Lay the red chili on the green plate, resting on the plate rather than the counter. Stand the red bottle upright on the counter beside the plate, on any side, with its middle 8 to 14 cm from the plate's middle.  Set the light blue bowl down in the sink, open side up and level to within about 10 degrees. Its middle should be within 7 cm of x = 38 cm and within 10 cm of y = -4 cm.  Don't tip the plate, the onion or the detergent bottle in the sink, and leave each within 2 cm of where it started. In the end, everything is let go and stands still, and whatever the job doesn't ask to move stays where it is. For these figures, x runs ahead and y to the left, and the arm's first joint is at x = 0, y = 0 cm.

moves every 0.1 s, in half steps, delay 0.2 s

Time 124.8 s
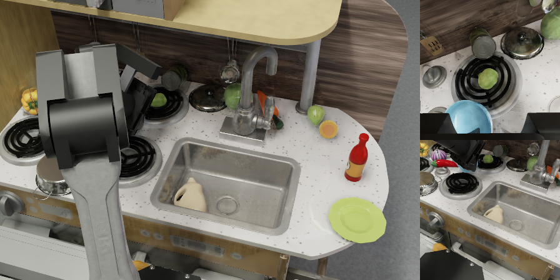C545 R462686453534565568582516444028

R507510514
R502506507
R497502503
hold
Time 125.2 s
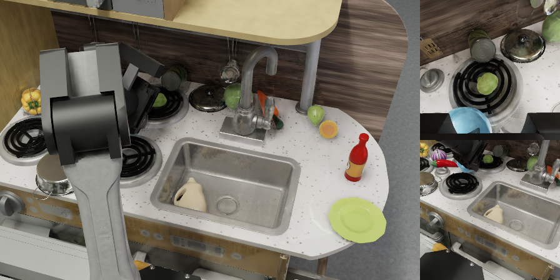C545 R463687455534565568582515444028

hold
hold
hold
hold
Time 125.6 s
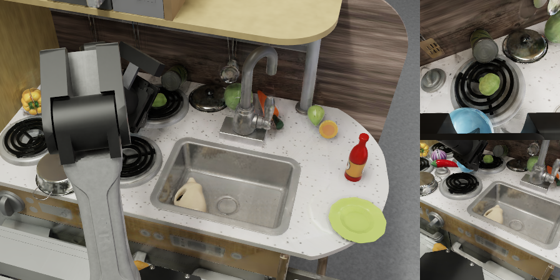C545 R463687455534565568582515445028

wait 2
R504504499500500500495
R507506498500500500495
R507508496500500500472
R505508495498500500478
R504510493498500500491
R504510491498500500494
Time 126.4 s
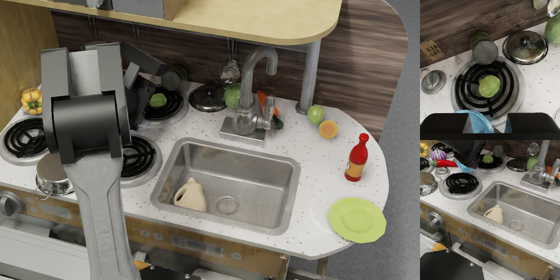C545 R463686456533564569582516445008

R502510490496500499494
R502512490496500499494
R503494486
R504478484
R509458469
R514438458
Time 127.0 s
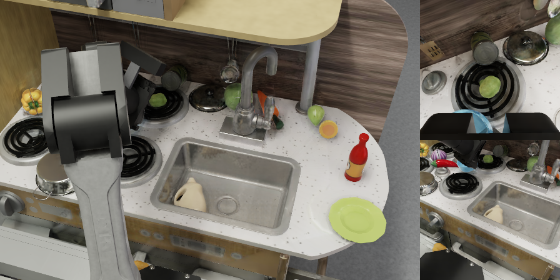C545 R463686456533565569582516445006

R515432463
R512436468508500502494
R507458479
R503478480
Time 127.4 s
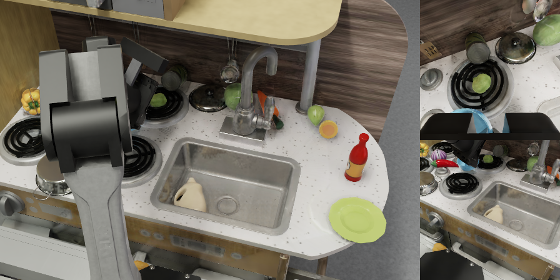C545 R465682451534567566582514444006

R502486484
R499484485
R501482488
R501480488
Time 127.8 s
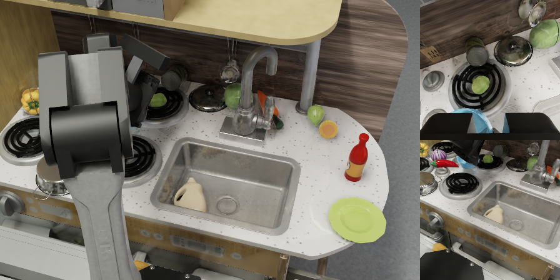C545 R466679450534566567582515445006

R500482492
R499486496
R500494498
hold
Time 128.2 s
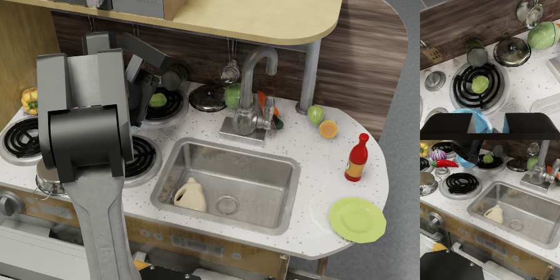C545 R466677449533565568582516445006

R500504498
hold
hold
hold
hold
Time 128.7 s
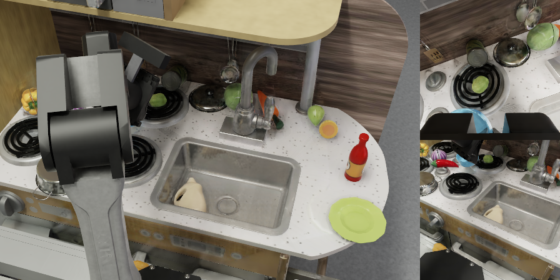C545 R466677449533565568582516445006

R507500487498498500494
R514500477496498501494
R531496450493496502494
R544490430491494502494
R558486405489490503494
R566486390486486505494
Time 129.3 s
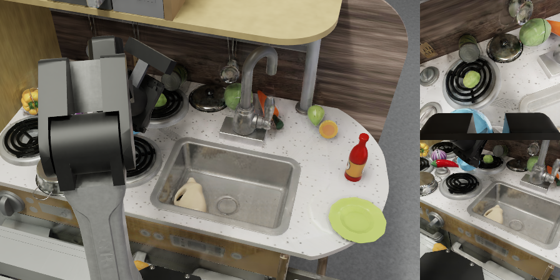C545 R470678442532568566582514445006

R578490389485484504494
R587496397485480504494
R602502426482478506494
R616508448482474506494
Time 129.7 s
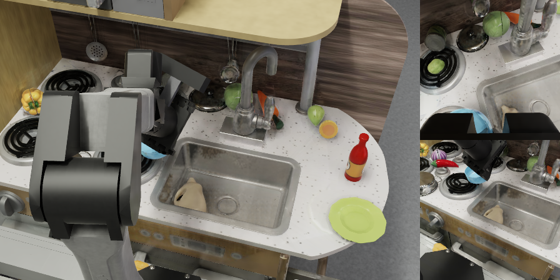C545 R484675423530574560582512445006

R618512481484472506494
R618508512486470505494
R597526532493472502494
R578546533498476501494
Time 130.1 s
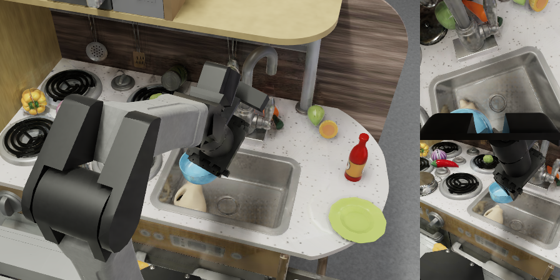C545 R505677411524582552584509446006

R543574525500480500494
R525588523500486500494
R507592514500490500494
R493606494493494504494
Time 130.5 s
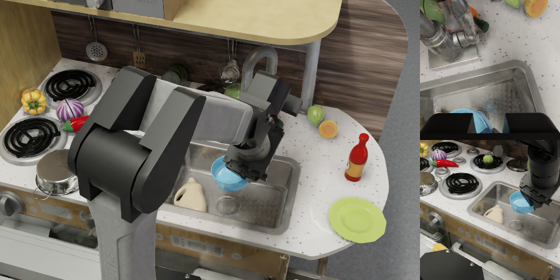C545 R518685414519583553588509453006

R491596487490498506494
R494580490493498504494
R497560495495500503494
R499550498
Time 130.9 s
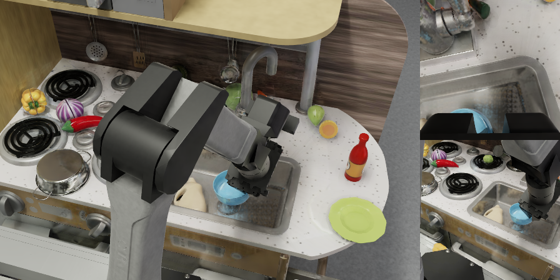C545 R518698415518582554589509456006

R497540495495500505494
R497530495495500503494
R497524495
R499522496
